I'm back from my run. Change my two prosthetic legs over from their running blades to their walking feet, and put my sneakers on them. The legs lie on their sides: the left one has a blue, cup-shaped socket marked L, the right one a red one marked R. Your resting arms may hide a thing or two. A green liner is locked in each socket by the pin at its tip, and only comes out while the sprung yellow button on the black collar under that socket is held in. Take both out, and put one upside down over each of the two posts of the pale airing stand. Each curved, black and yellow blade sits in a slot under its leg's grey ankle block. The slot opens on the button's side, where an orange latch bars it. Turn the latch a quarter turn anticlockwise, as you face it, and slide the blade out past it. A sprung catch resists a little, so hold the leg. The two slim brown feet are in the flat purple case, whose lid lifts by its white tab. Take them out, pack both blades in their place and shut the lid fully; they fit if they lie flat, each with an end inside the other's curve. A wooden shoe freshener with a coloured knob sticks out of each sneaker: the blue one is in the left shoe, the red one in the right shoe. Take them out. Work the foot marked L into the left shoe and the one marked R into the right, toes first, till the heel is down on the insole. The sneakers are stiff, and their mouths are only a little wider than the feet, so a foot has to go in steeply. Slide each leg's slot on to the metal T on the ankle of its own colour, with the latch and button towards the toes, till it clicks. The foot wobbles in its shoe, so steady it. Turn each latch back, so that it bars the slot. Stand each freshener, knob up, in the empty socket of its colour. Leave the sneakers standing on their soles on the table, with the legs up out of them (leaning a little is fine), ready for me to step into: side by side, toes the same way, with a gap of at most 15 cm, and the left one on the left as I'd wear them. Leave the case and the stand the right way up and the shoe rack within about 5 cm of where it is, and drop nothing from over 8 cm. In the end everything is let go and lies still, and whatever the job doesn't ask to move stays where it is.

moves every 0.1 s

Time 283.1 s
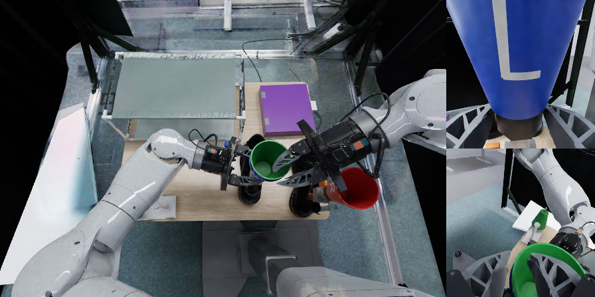C571 R527609267422553467452483586025e648583256 L528640277596516478478502403046e437597224

R500505501 L499500503
R500505501 L499501502
R501506501 L499501502
R501507500 L499500503
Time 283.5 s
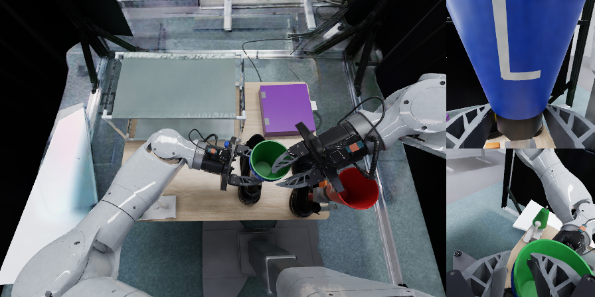C571 R527611267422553467452483586025e648584256 L528640277596516478478502403046e437597224

R501507501 L499500503
R501504501500500500474 L499501502
R501501502500500500474 L499501502
R500500502500500500488 L499500503
